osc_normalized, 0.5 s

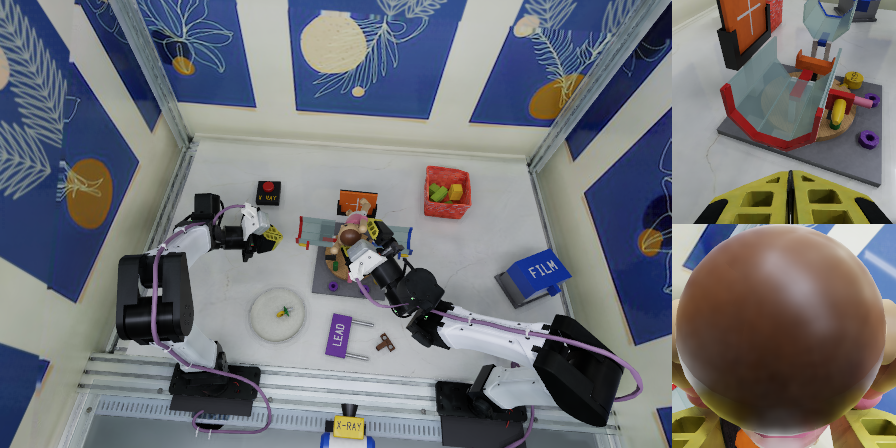R 282 9 281, 80 58 14, 37 -67 64, 45. L 325 194 132, 27 -89 -36, -95 -30 3, 0. Camera -119 40 946, 52 2 -85, 7 -100 2

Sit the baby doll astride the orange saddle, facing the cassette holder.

[0.050, 0.030, -0.127, 0.263, 0.396, -0.346, 0.36, 0.029, 0.008, -0.012, 0.005, -0.026, -0.013, 1.00]
